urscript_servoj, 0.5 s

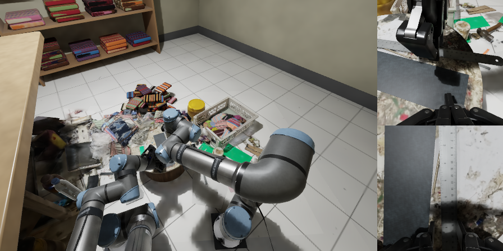R joints -40 -90 -112 -68 90 26, 397 -5 33, 0 -1 -100, 41 -91 0, 37. L joints -74 -50 -152 -51 53 63, 322 62 27, 39 -51 -77, -80 -60 0, 0. Camera -118 -65 846, 66 -3 -75, -5 -100 0
servoj([-0.6926, -1.5737, -1.9631, -1.1831, 1.5735, 0.4537]) # right
rq_move(148) # right
servoj([-1.2866, -0.8772, -2.6561, -0.8845, 0.9292, 1.1067]) # left
rq_move(254) # left

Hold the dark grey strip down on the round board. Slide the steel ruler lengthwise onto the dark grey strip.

servoj([-0.6931, -1.5474, -1.9929, -1.1749, 1.5721, 0.4288]) # right
rq_move(147) # right
rq_move(255) # left
